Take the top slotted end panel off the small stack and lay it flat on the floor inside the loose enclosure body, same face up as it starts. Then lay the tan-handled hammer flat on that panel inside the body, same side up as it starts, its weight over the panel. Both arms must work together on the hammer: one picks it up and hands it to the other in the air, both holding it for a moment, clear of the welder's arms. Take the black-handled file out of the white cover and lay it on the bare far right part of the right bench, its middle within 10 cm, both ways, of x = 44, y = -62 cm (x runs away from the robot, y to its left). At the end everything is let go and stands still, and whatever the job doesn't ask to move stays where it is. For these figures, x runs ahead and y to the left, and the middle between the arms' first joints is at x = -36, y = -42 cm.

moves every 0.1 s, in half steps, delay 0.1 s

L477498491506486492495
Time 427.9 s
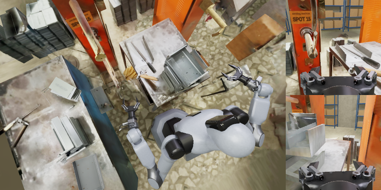C581 R664773349430527566568499573090e701773215 L479774294487530594599498514090e532779148

L454498482510474483495
L448496477511470481491e533506499
L443494476511470481493e522498494
L449500475510470483491
L446498476511468481494
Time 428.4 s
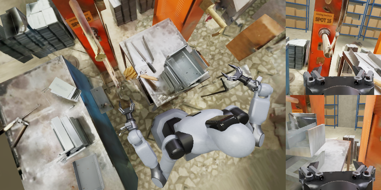C581 R664773349430527566568499573090e701773215 L465773288467525591590480539079e538782149

L449494478512470479491e516512512
L448492480513470482493e500504503
L451500479510472483491
L450496484514472481494
L444496489514472481492e488524531
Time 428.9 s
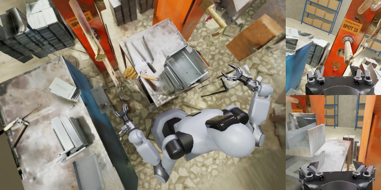C581 R664773349430527566568499573090e701773215 L452772283448524582573462557068e543787155

L439500496516472482494e470514525
L435504505514472483492
L432506512517472483494
L462500512513484489500e465504514
L462506515511486491495e456496506
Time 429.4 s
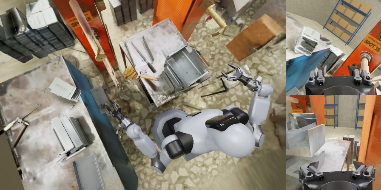C581 R664773349430527566568499573090e701773215 L435772283432522570548442565057e538795168

L444512519513482489500
L455512522513486489500
L454508523513486489500
L443512528515482489500
L446510530517482490500
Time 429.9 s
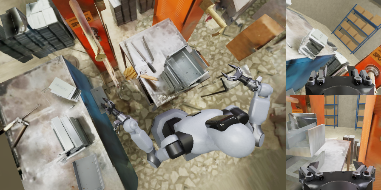C581 R664773349430527566568499573090e701773215 L422774287423520561533431564053e530798178

L447514533515484489494
L441514537517484490494e469510567
L439514537516482492500e468506565
L440518538514484491500
L440514543517484490500
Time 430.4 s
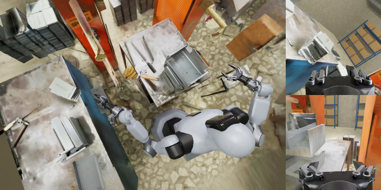C581 R664773349430527566568499573090e701773215 L408776295417519552519421558048e524802194

L439516540517484490500
L466512527509492494500
L464510526509490494495
L449512533515484493495e472490556
L441514544516484492500e466484567
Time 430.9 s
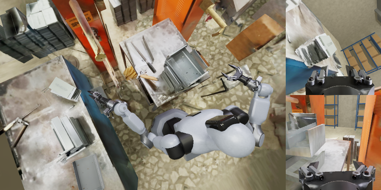C581 R664773349430527566568499573090e701773215 L395779302412518543506413549046e519802210

L465512529509492494500
L463510527511490495500
L449514533516486492500
L446516540514486491500e469474564
L464510526509490494500e474480536
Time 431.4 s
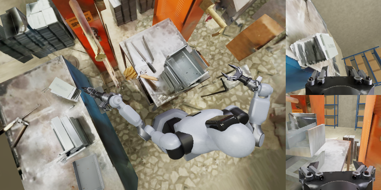C581 R664773349430527566568499573090e701773215 L382781311408519534495407536044e513797226

L472510522506494495494
L470508521508492496494
L472506519508492496500
L480510518506494495500
L482506514505494496500
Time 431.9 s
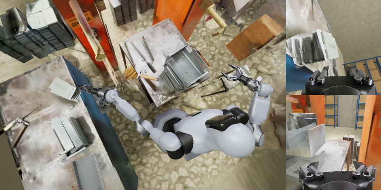C581 R664773349430527566568499573090e701773215 L375783315406520529489405530039e509793235

L485504511504496498500e484488508
L489504509504498498500e483490503
L487504508503496500500
L489502509
L490504510502498497500
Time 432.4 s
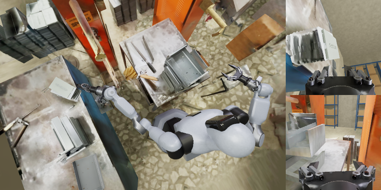C581 R664773349430527566568499573090e701773215 L371783317406520526487404527039e506790238

L494504505
L498500503
hold
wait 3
L474516506513492499500
L448528514523484499500
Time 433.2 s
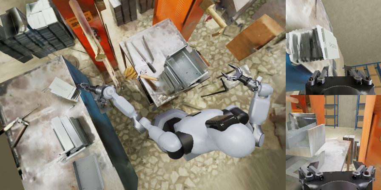C581 R664773349430527566568499573090e701773215 L369783319405520525486404524039e505788241

L463530510514488498500
L463528510512490497500
L451524509517488497500
L457524511512490497500
L464520506507494497495
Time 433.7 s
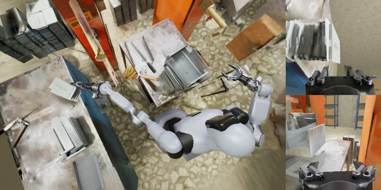C581 R664773349430527566568499573090e701773215 L358789322403517518484401507039e502779252

L466516503504498498495
L470512501
L477508501501498498500
L483508503
L484504501
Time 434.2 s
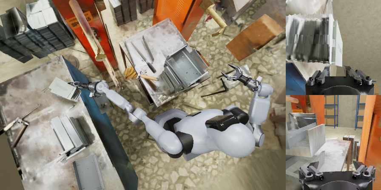C581 R664773349430527566568499573090e701773215 L351791323403517516483402503034e496770257

L484504498
L483504500
L484504501
L489504502
L494502501500500500466
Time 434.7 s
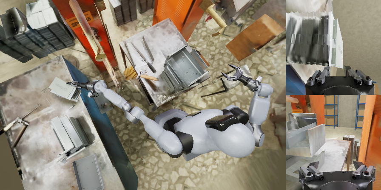C581 R664773349430527566568499573090e701773215 L347792324403517515483402503034e492765258

L498502499500500500466
L498500499500500500478
L500502497500500500491
L500502497500500500491
L501508496
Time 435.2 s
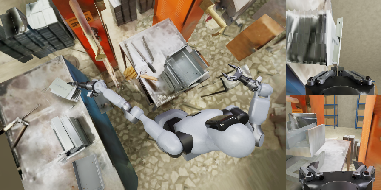C581 R664773349430527566568499573090e701773215 L347790324403516516484401503003e492764259

L501512496
L501512496
L501512496
L501512496
L501512496
L501512496
L501512496
L501510496
L501510498
L501510498
L501508498
L501508498
L501508498
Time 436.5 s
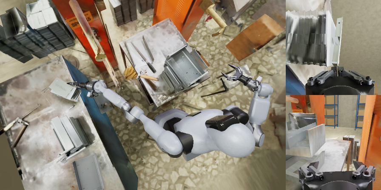C581 R664773349430527566568499573090e701773215 L347791324403516516484401503004e493766258

L501508498
L501508498
L501508498
L501506498
L501506498
L501506498
L501506498
L501506498
L507494497502502511497
L514482498504504522497
L534486497503506520498
L548484495503508512498
L556480491505512511498
L557476489505512511498
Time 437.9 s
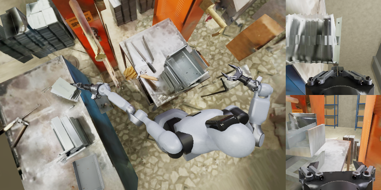C581 R664773349430527566568499573090e701773215 L356791322403505523495400501003e500779250

L547476482503518510498
L540476479503528510498
L522472466503530510498
L510470465503530507498
L503470465503528507498
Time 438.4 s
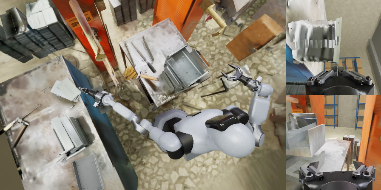C581 R664773349430527566568499573090e701773215 L365793317410503543497400501003e508792235

L499470467503524507498
L499472474503518507498
L500474483502516504498
L499478487502514504498
L499480487502512504498
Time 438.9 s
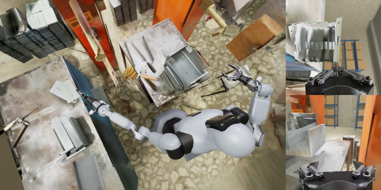C581 R664773349430527566568499573090e701773215 L366792310421503561498400501003e505794221

L499482492502508504498
L497484498502504504528
L499486502502502504528
L498484503502500504521
L500478507504500505506
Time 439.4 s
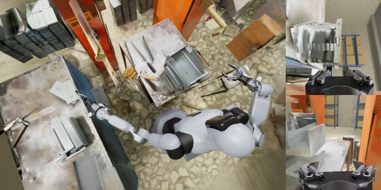C581 R664773349430527566568499573090e701773215 L365794308423503563497400502028e504794219

L501476508502486501500
L501476508500474497500
L509468521501472498500
L506466519501470498500
L506468522500472497500
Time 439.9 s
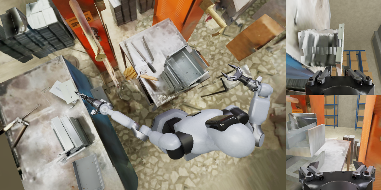C581 R664773349430527566568499573090e701773215 L364795306411509546492400504029e508795226

L505468521500472497500
L504468518501470498500
L505474521501470496500
L503476520501470496500e491470560
L500470520500470497500e486462564
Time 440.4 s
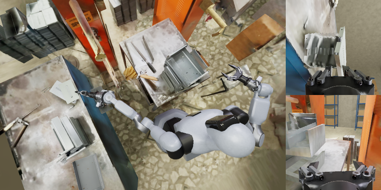C581 R664773349430527566568499573090e701773215 L365795306403517516483401502029e511792240

L502474521499486502500
L502474524
L499478509
L499476509
L499476509
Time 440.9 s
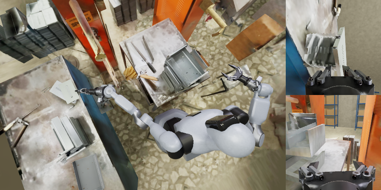C581 R664773349430527566568499573090e701773215 L365795308402519506481402502029e509788247

L499476509
L500480507
L500480507
L500480507
L500482507
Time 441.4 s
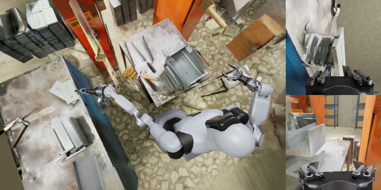C581 R664773349430527566568499573090e701773215 L365794308402518506482402502029e509788247

L500482507
L500486507
L501490506
L500496503
hold
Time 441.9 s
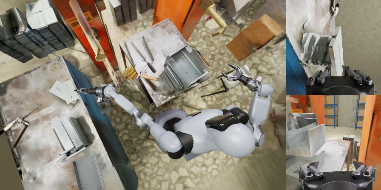C581 R664773349430527566568499573090e701773215 L365792308402517507483401501029e509788247

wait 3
L505504494
L506510485500500503500
L506514482
L496512485
L489500492
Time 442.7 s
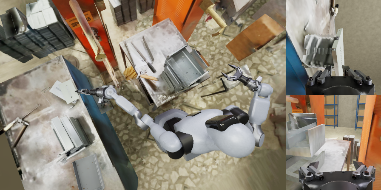C581 R664773349430527566568499573090e701773215 L366794307402516508484401501029e510789245

L484498491
L484500491
L490496493500500500488
L494490495500500500488
L496490495500498500474e503498510
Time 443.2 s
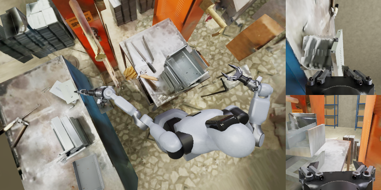C581 R664773349430527566568499573090e701773215 L363793306402516508484401501023e509789245

L498492496499498502480e506498509
L498498499503500500487
L498502496501500498487
L498504496500500500488
L500504497
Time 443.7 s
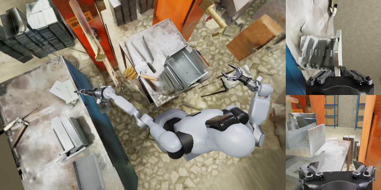C581 R664773349430527566568499573090e701773215 L363791306401515508485401501013e510788246

L501506496
L501506496
L500506497
L500506497
L500506497
L500506497
L500506497
L500506497
L500506497
L500506497
L500506497
L500506497
R480464520502498504500 L508470489
R458426541504494505500 L517434480500504497490
R447406550508492506500 L519408477500506503490
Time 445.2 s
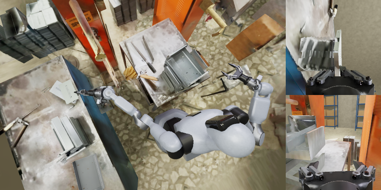C581 R660766353428525565567501574090e704773220 L365789304402519509481402502013e510789244

R449408550508492506500 L517390473501506508490
R449410547505492506500e550468571 L516396465501504506490
R449410547505494506500e556454570 L512394452503502507490
R456434537503494502500 L508410451503500507490
R459444530505494504500 L503432451503498507490
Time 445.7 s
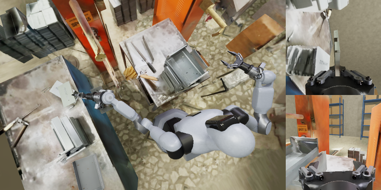C581 R648743365423517561562500578090e715768238 L368770293402519511481402502011e509792237

R462446529504496505500e533458546 L501442454
R476466520e534450522 L501458468
R472478515501498498500 L502456467502498504490
R460466521500496500500 L502456460
R446454520502494501500e527450549 L500444448501496506490
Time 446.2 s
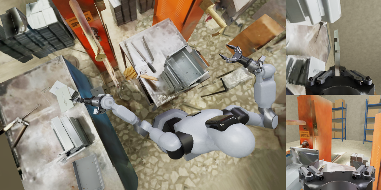C581 R640734370421514560561500579090e720761247 L369764285402519511481402501011e508793233

R468470514e525450523 L501456464501496506490
R464484509500498500500 L503462468
R447474511500496500500 L507462456500500503490
R434466509500494500500e517452549 L507454443502496504490
R459478505e515456528 L506460465504498505490
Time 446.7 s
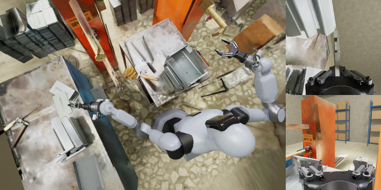C581 R626723375419512557558501582090e725750259 L370758272402520508480402500011e507794228

R457488501 L507468466
R442484505500498497500 L511470454500498503490
R427478499501494498500 L513464441
R454486499 L510466465
R454490499500496497500e503460530 L513472462502500504490
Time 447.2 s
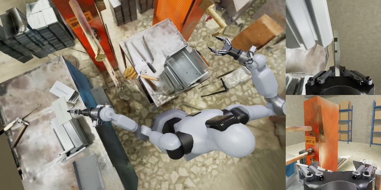C581 R614720376418513556556500583090e727741268 L372755263402520507480402499011e507795224

R440486501e503448544 L517476456503500502490
R428486497500496497500 L521472441
R454494496 L514474463
R454494499 L516478465502498501490
R440488501498498499500 L522484459
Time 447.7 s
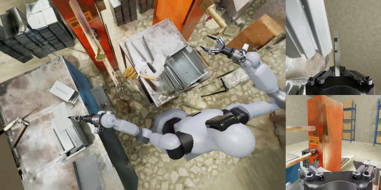C581 R600716376417514555555500583090e726730279 L376754252403523507477403497011e510797218

R426486493498494496500 L524478446502500504490
R454490496 L516482465
R456494496 L517482463502498504490
R440494494498498496500 L523484458
R426496486497494493500 L524484446503498502490
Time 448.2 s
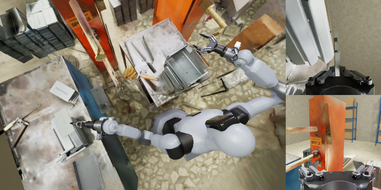C581 R584714375416518552553500585090e723720290 L380754241403523507477403496011e513799214

R455498494 L516482465
R457502494498498496500 L517482466
R442506488496500495500 L523486458502502501490
R430504481497498493500 L525486444
R455504484498496496500 L517480463
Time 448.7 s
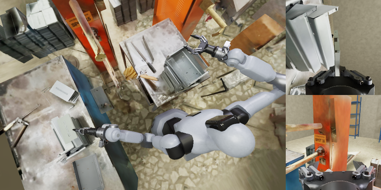C581 R571714373416522550551500586090e717709300 L385754231403525508475403494011e517801209

R457508484496498495500 L517484466500498503490
R444514482493500493500 L523486458
R431512472497496490500 L525484444503498502490
R458508482499498494500 L516484465
R461512482496498495500 L516482465e508500476
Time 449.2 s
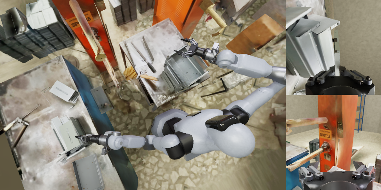C581 R557716367417528548550500587090e706698310 L389754219404526507474404492011e520802205

R448520473494498491500 L523486458e513502468
R439522466494498488500 L525486442499498502490
R462512480497500493500 L516484465
R464514479497498493500 L515484466500498503490
R452524470494498491500 L522486459
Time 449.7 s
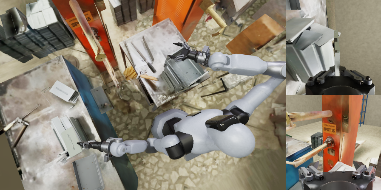C581 R546720361419536546549500587090e697690316 L393754210404527507472404491011e523802200

R443528463494498488500 L525486444502498501490
R465518480496500492500 L516486465e509498470
R466518478496500492500 L514484463e512498467
R455528473494500488500 L520488455500500503490
R444532462495496486500 L521490444
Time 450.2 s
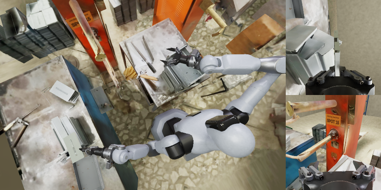C581 R534727353422547542548500588090e683682321 L398755198405529508471405489011e527802194

R467520481499498492500 L513490465
R474528481498500489500 L513494465502498501490e514496471
R469544475496500482500 L516496457e517496463
R461552465495498479500 L518496441500498500490
R476532482497500488500 L511494464
